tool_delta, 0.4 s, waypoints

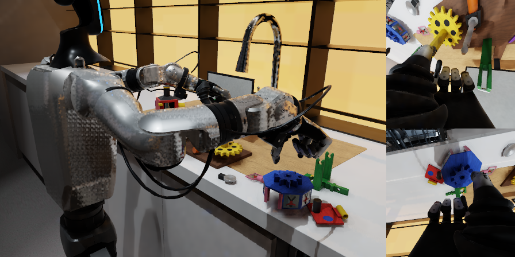R 194 268 587, -13 94 31, -90 2 -43, 52, tips -10 -63 143, -9 -129 145, 3 -82 91, 19 -84 92, 32 -91 85. L 76 253 829, 27 81 -52, 92 -6 40, 26, tips -3 82 138, -2 123 140, 6 89 85, 19 95 84, 32 100 78. Camera 378, 0 33 94, 100 0 0

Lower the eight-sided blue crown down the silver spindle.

R511498504499509504505t500499500i500501500 L500500500500500500504t500501500i500499500r500500500
